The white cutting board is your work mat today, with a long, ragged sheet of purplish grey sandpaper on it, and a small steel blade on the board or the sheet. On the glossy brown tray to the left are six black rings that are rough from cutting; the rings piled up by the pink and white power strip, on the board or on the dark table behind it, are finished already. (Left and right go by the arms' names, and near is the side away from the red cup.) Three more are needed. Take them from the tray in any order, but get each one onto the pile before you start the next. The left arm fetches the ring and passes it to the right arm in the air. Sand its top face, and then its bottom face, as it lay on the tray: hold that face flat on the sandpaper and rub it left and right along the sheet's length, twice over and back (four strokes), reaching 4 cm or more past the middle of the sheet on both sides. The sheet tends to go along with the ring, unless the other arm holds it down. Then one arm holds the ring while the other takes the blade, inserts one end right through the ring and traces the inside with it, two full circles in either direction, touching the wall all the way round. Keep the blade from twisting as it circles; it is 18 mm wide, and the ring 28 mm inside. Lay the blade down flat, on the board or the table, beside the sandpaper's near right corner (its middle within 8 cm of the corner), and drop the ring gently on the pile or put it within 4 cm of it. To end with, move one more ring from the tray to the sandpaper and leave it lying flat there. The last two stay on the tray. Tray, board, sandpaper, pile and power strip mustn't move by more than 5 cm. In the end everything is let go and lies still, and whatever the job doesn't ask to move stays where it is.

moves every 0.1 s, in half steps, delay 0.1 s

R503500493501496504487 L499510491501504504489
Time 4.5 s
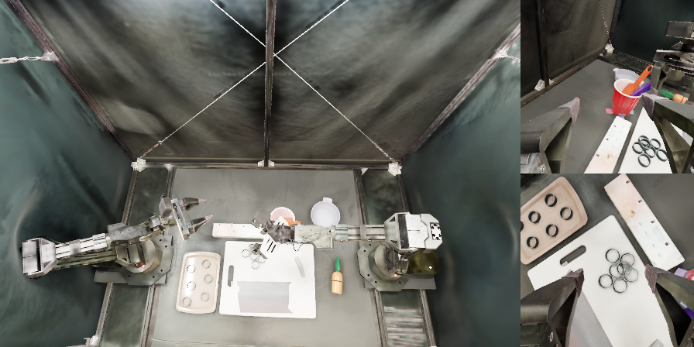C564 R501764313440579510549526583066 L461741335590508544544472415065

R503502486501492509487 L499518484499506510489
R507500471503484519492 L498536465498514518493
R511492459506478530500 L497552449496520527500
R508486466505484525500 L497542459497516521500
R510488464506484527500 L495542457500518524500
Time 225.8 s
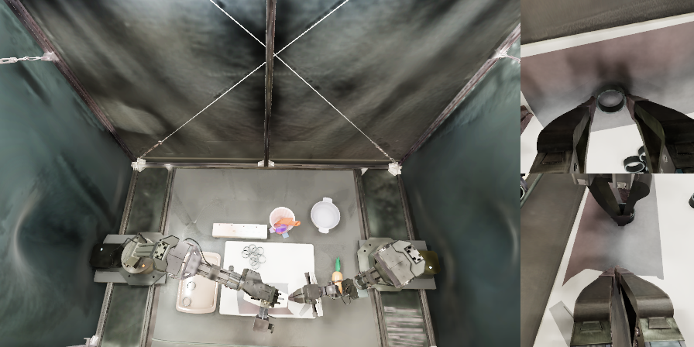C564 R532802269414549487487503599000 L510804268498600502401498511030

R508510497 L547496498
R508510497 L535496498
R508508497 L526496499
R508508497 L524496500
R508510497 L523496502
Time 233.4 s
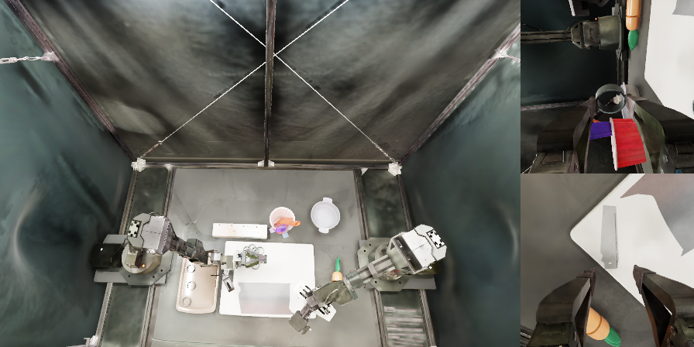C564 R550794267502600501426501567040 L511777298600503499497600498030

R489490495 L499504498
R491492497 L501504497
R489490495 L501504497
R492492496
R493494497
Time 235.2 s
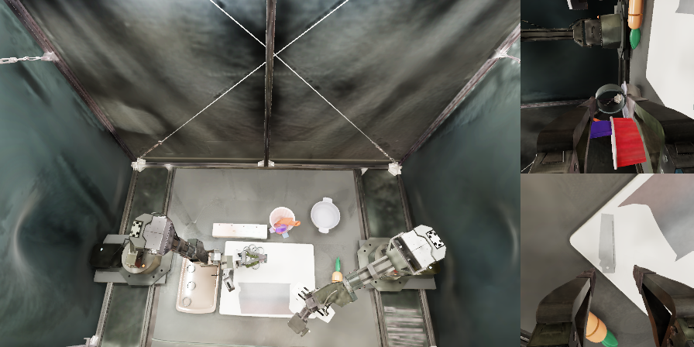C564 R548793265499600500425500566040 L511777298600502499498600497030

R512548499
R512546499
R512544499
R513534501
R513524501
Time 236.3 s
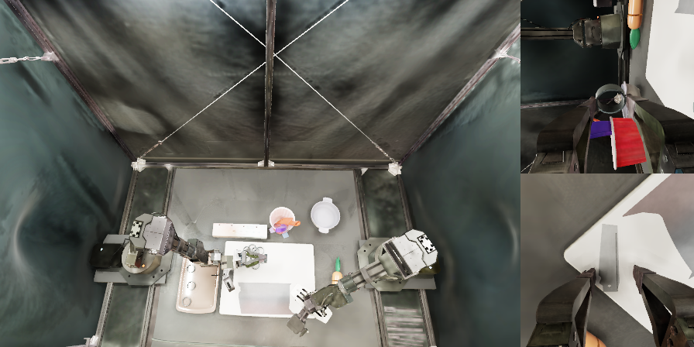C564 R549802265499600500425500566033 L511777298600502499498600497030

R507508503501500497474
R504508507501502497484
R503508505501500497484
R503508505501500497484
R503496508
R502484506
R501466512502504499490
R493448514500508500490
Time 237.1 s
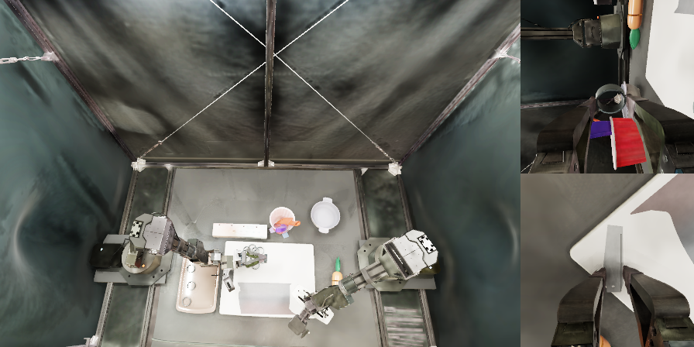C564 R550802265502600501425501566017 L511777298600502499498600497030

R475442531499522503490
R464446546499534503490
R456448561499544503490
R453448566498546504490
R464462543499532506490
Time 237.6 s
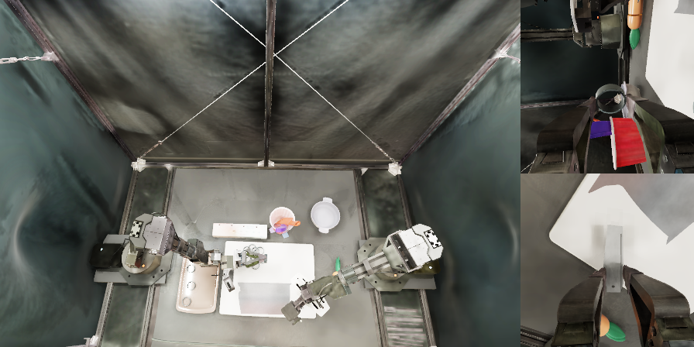C564 R547793273504600501440502580017 L511777298600502499498600497030

R464460543499530506490
R461456550501536504490
R466462542499530506490
R463460549499532506490
R461456553499536506490
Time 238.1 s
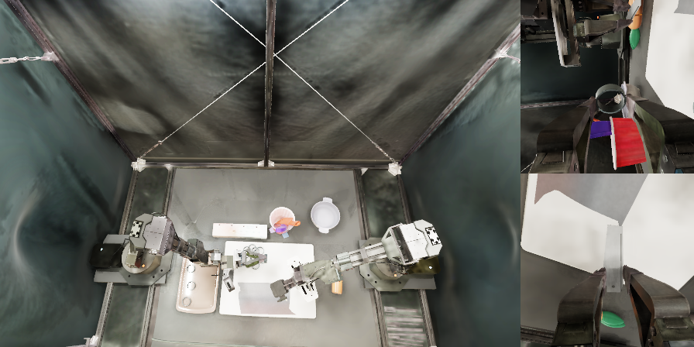C564 R541788283504600500462501593017 L511777298600502499498600497030

R467460544501528504490
R466460549501530504490
R465460548501530504490
R464462546499530506490
R467470544499526503490
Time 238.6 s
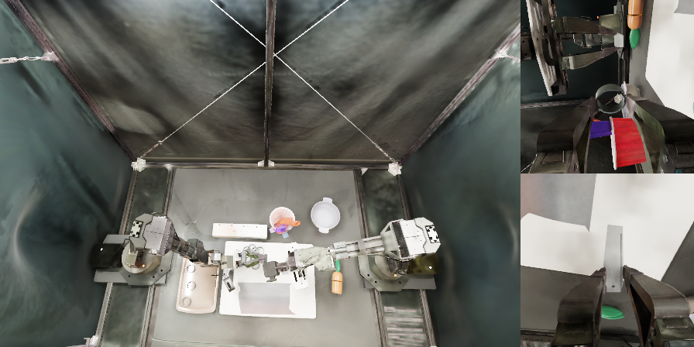C564 R536781293503600500484500599017 L511777298600502499498600497030

R470474535499520503490
R473476528499516503490
R477478523499514503490
R480482521499512503490
R480486513499508503490
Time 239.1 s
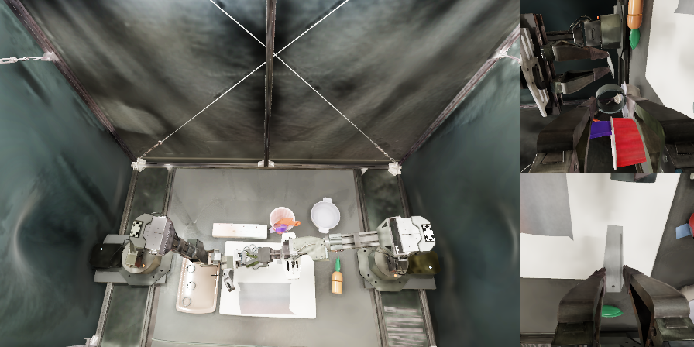C564 R532777299503600500498500600017 L511777298600502499498600497030

R478488510499506503490
R476488507
R478488507
R480490506
R482490505
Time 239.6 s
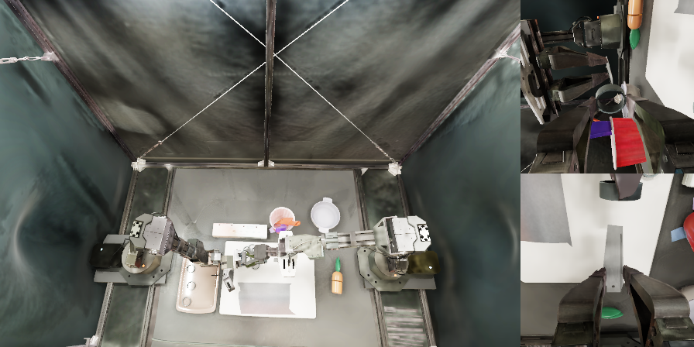C564 R529777300503600500500500600017 L511777298600502499498600497030

R484490506
R489490505
R492490506
R491490504
R491490504
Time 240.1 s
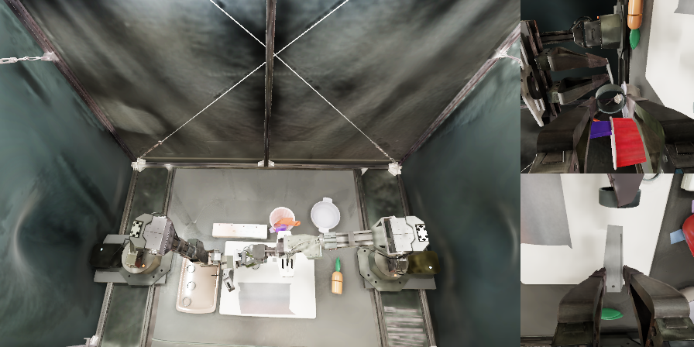C564 R528777300503600500500500600017 L511777298600502499498600497030

R493492504
R497494502
R498496501
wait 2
R494498499
R490498499
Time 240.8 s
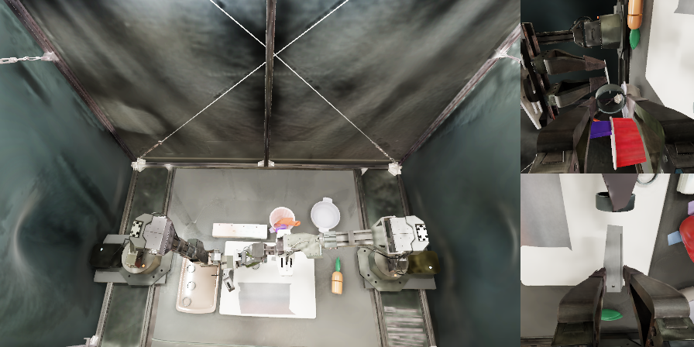C564 R527776301502600499501501600017 L511777298600502499498600497030

R486500500
R483504500
R487504499
R490504499
R490502499
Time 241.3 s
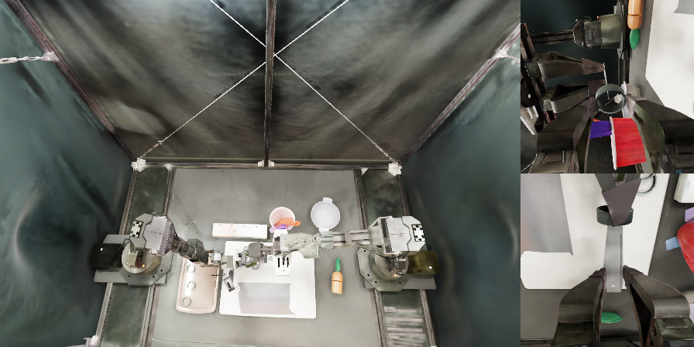C564 R524775301501600499501501600017 L511777298600502499498600497030

R490502499
R490502499
R492504498
R492504498
R493504500
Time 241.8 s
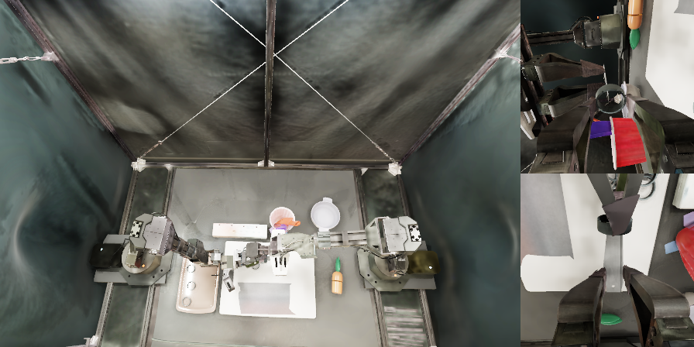C564 R522775301501600499501501600017 L511777298600502499498600497030

R492502498
R494502499
R497502499
hold
hold
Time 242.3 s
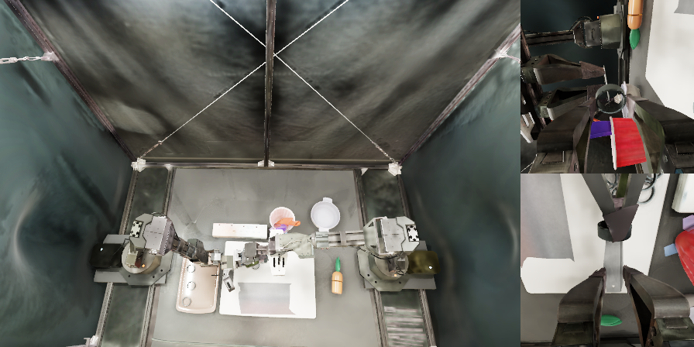C564 R521775301501600499501501600017 L511777298600502499498600497030

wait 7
R496502501
R490502499
R481500501
R478500500
R481502503
R485504510
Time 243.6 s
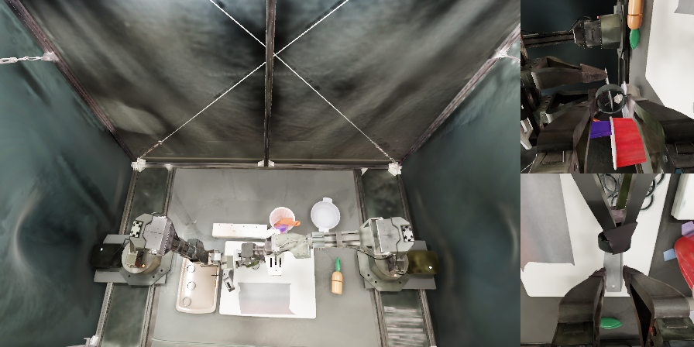C564 R518776301502600499501501600017 L511777298600502499498600497030

R492496513
R497490517
R499484506
R499480496
R498480487
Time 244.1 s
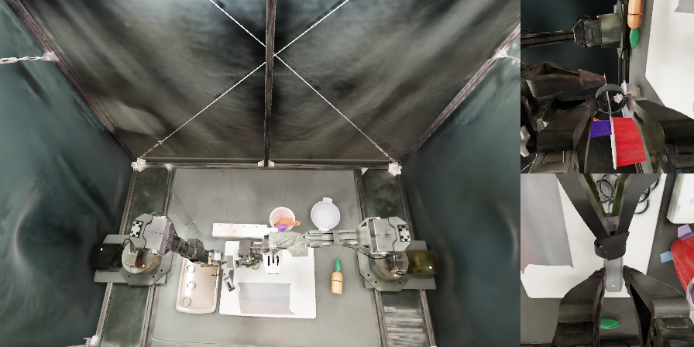C564 R516775302502600499502501600017 L511777298600502500498600497030

R498482482
R497486478
R499490477
R499498481
R501504480
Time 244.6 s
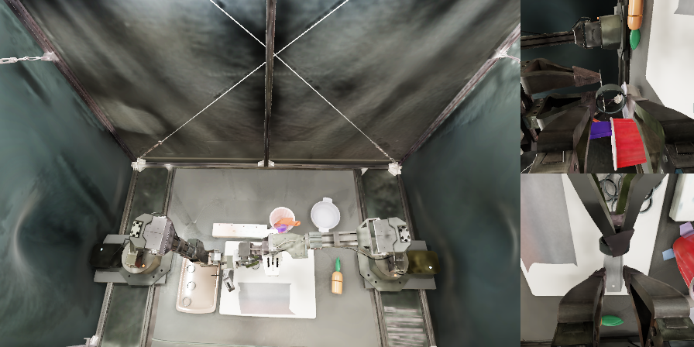C564 R516774300503600499503501600017 L511777298600502499498600497030

R500510483
R501516487
R503522493
R506528498
R506526506
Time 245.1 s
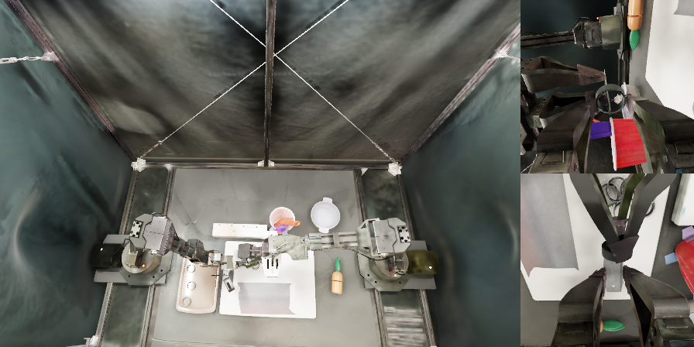C564 R515776299501600499503501600017 L511777298600502499498600497030

R506522513
R507518517
R507516522
R507506522
R505502518
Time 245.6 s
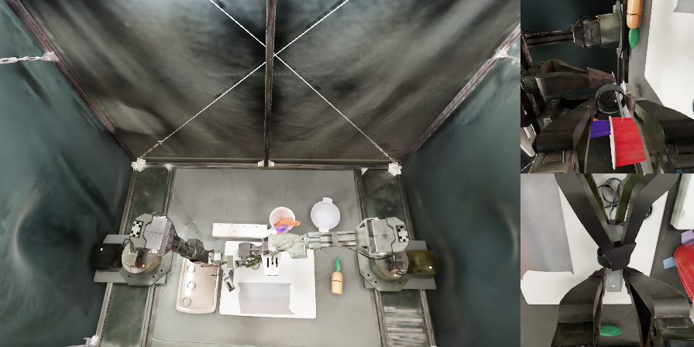C564 R515778301501600499502501600017 L511777298600502500498600497030

R507494514 L498498494
R508488512 L500498493
R504482507 L498498494
R503474505 L498500494
R501470497 L499498496
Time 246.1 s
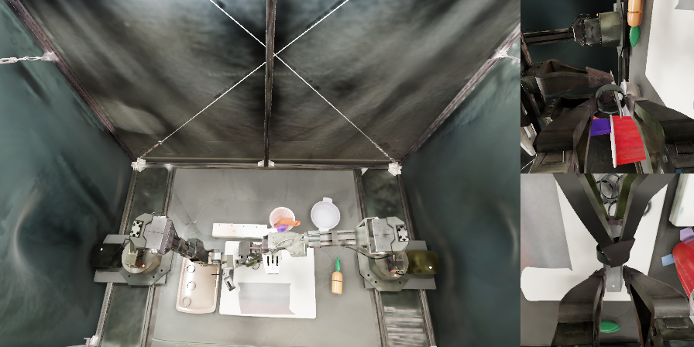C564 R516777302503600499501501600017 L511777299600502500498600497030

R499468491
R498470487
R499472481
R499480477
R498486475
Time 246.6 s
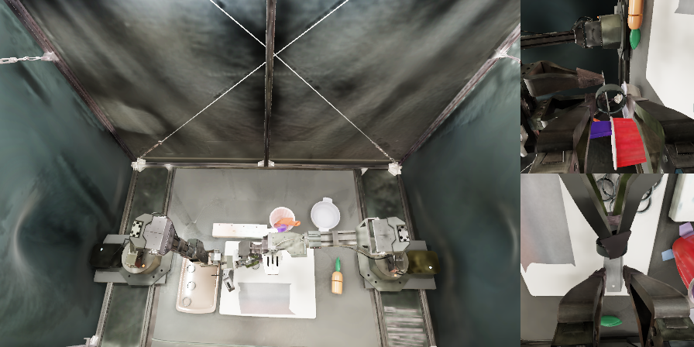C564 R516774301504600499502501600017 L511777298600502499498600497030

R499494481
R499500484
R499506488 L501500504
R502512492 L501500504
R503518498 L501500504
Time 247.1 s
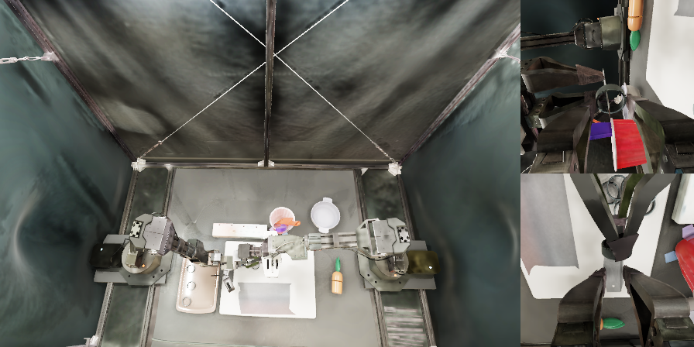C564 R516775299502600500503500600017 L511777298600502499498600497030

R504522502
R506524508
R507522514
R508518519
R507514522
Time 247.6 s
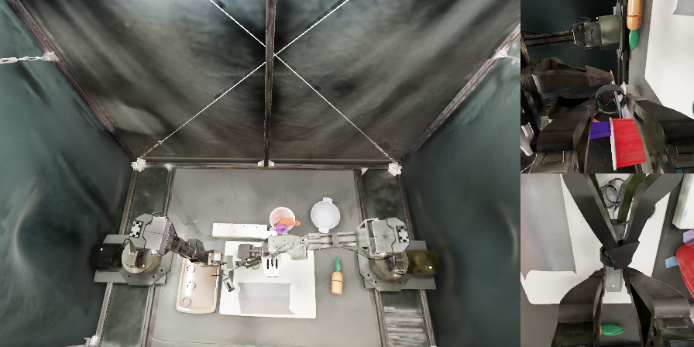C564 R515778300501600499502501600017 L511777298600502499498600497030

R506504520
R508500519
R507494514 L499500496
R506486513 L499500496
R505480511 L499500496
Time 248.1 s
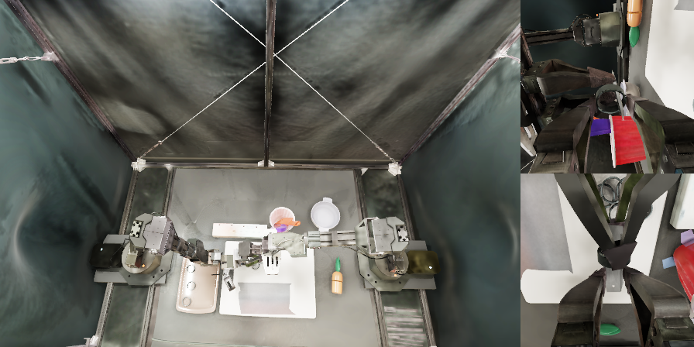C564 R516778302501600499501501600017 L511777299600502500498600497030

R502474506 L499502496
R502472499
R499470491
R499472484
R499474481
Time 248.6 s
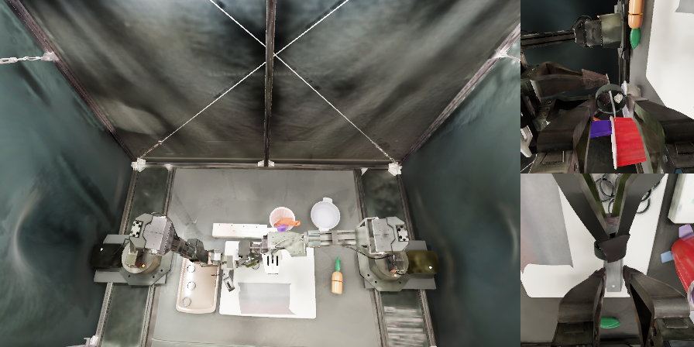C564 R516775302504600499502501600017 L511777298600502500498600497030

R499478481
R499484481
R499488484
R499494484
R499500484
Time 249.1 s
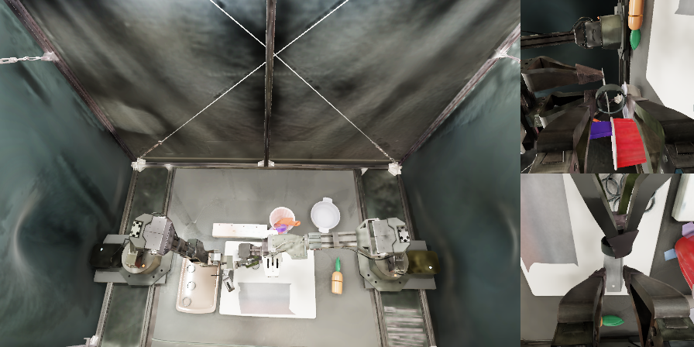C564 R516774300503600499502501600017 L511777298600502499498600497030

R498498487 L501502504
R501498487 L501502504
R504498488 L501502504
R504498488
R504498488
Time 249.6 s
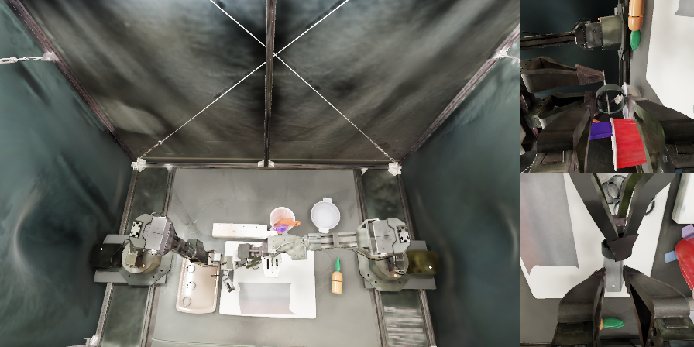C564 R516775299502600500503500600017 L511777298600502499498600497030

R505498489
R503496491
R502494492 L501500504
R501494494 L501500504
R500494493 L501500504
R500496493 L501500504
R501496494 L501500504
R501496494 L501500504
R501498494 L501500504
R499498496 L499502506
R499498496 L499502506
R499498496 L499502506
L501500504
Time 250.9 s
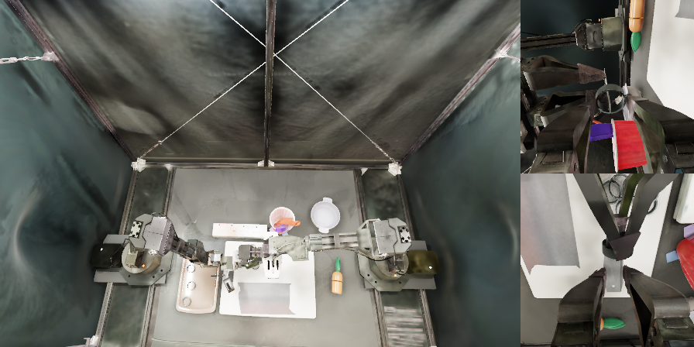C564 R516775299502600500502500600017 L511776297600501498499600497030

R499498496 L499502506
L499502506
L501500504
R501506512 L499500506
R501514523 L499502506
R516512523 L499504506
R529510522 L499502506
R542508520 L498502504
R551510519 L499500503
R554510519 L499500503
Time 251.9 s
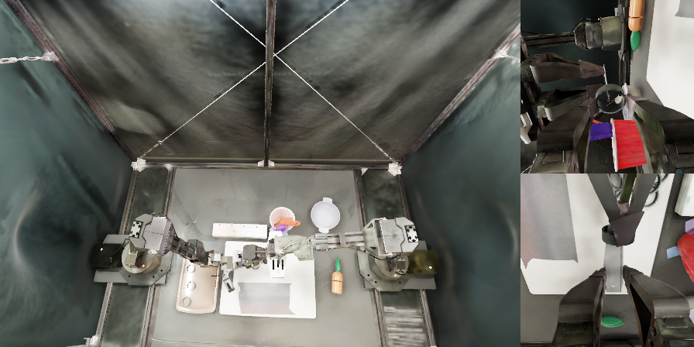C564 R521775299500600499500501600017 L512776297600501499499600497030

R551510519
R541522518503498498490 L499502484497506507490
R533530514503490498490 L498504475493508512490
R533544492503476498490 L494502480486506519490
R534552479503468498490 L493498483484504523490
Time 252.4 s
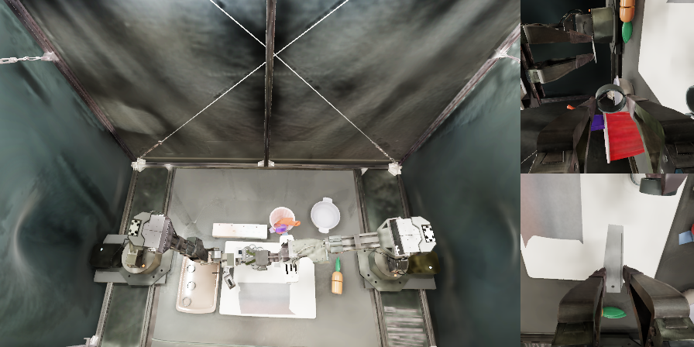C564 R530775295500600498492502600017 L511779301600508502492599494030

R536556471504462495490 L493500486483504526490
R536556471504460495490 L492500488482502527490
R536558471503460498490 L490502492482500527490
R534558472503460498490 L491500494482498527490
R532556472503460498490 L494500494482496527490
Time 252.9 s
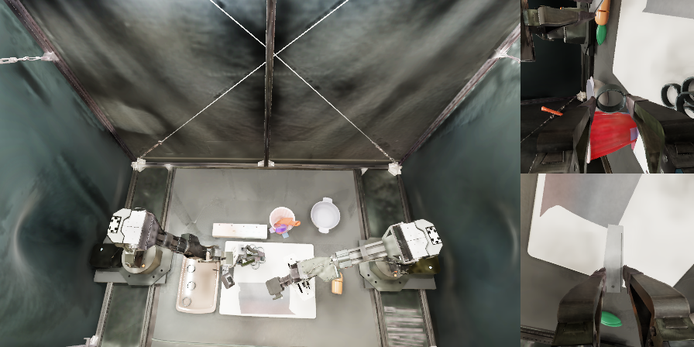C564 R538784282500600499459501591017 L508782301595530500470594481030

R534556472503460498490 L499496496482496524490
R533556473503460498490 L502494496482496524490
R533556473503462498490 L503492498485496524490
R529556475505464497490 L502492496485494524490
R529558478505466497490 L501492494485494524490
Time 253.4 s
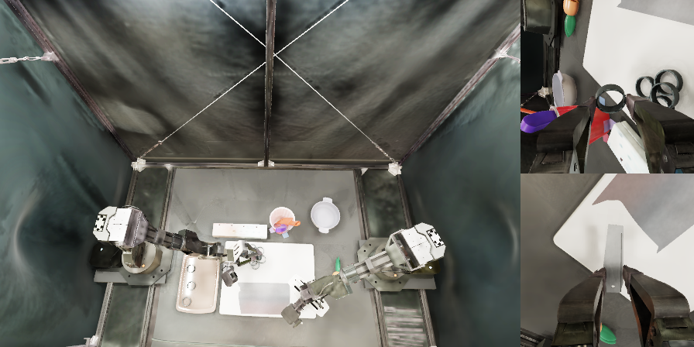C564 R545791269499600498429500571017 L505786302586552500451581469030

R520558494506476494490 L502490496485492524490
R511554509504488495490 L503488498487492523490
R504550524506498494490 L503490498488492525490
R498548530505502497490 L504490495488492525490
R497542531506506494490 L505490497491490526490
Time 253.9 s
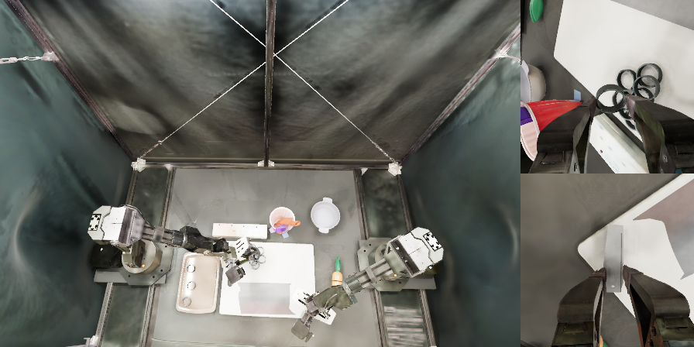C564 R549797262498600498418500557017 L502789303571570499437564456030

R498538533506506494490 L504488499495492525490
R498532533506506494490 L504490499498494526490
R497528531505506497490 L505494497495492528490
R498526533505506497490 L503496498493490529490
R498526533506506494490 L503494498493490526490
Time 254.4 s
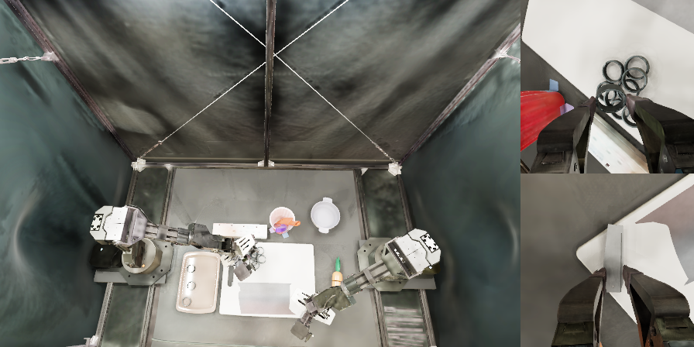C564 R549800262498600498418500557017 L499790304553585501429545446030

R500524532506506494518 L504494499493490526490
R500524532506506494518 L504496499495490528490
R497518528503506498515 L505496497495490528490
R497512521 L505496497496490527490
R498506511 L503494498497488528490
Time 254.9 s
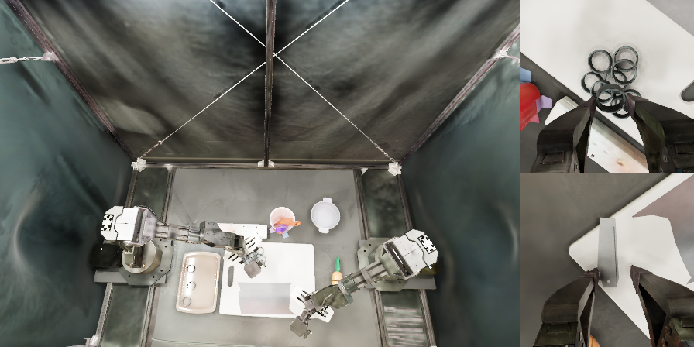C564 R549802265500600500419500559034 L497792305531595501426525438030

R499502503 L504494499499488527490
R499492503 L504492499499490527490
R499482503 L504494499499490527490
R499476503 L506492498499494520490
R496470498 L509488499501496512490
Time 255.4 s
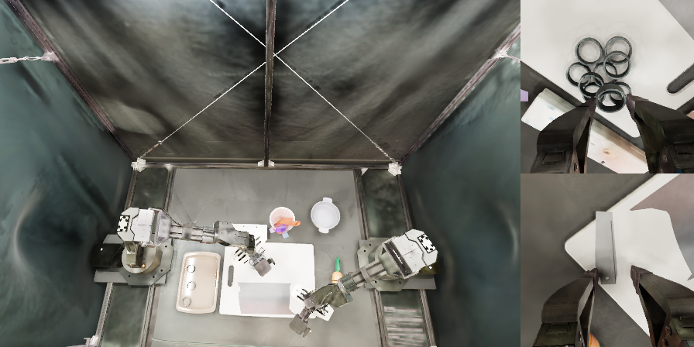C564 R549802266502600501419501559034 L495794306508600501429507430030

R491468494 L512486497502498506490
R491468494 L512488497
R488468493 L511486495501500502490
R488472493 L511488495
R488476493 L514486496501500502490
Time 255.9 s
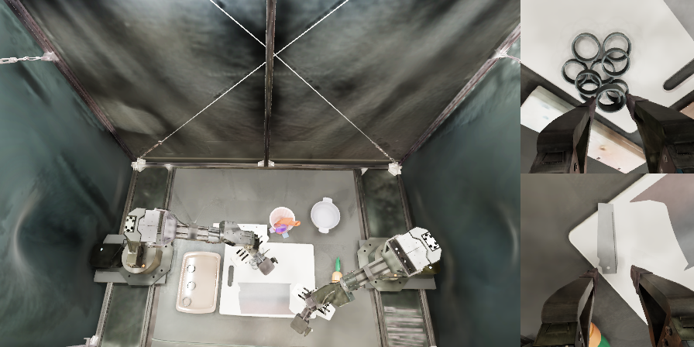C564 R550799267503600501419501559034 L494795306500600501431501428030

R490476492 L515486497
R490480492 L512486497
R488484493 L512486497
R488486493 L514484496
R488486493 L511488495
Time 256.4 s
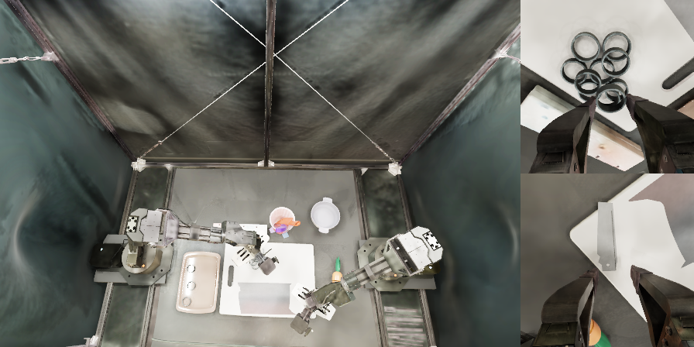C564 R550797267502600501419501559034 L494794306499600501432500427030

R490486492 L508492497
R493488493 L504494495
R495492496 L501496494
R498496497 L501496497
L501498497
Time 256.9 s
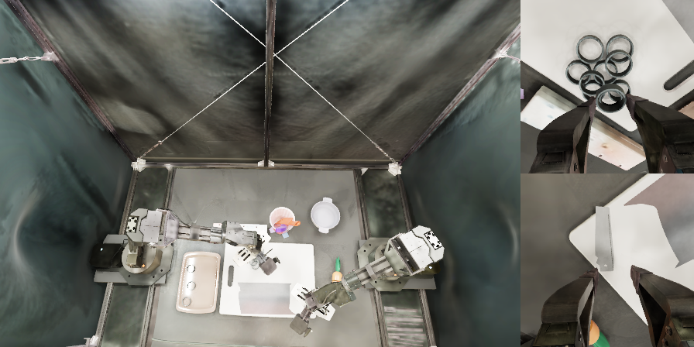C564 R549795266500600500419500559034 L495793306500600502431501427030

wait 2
R504494499 L500502500
R510488501 L500508500
R522472500501500497518 L497522499
R532460500501500497518 L496534498
R542452498502500496510 L492538498
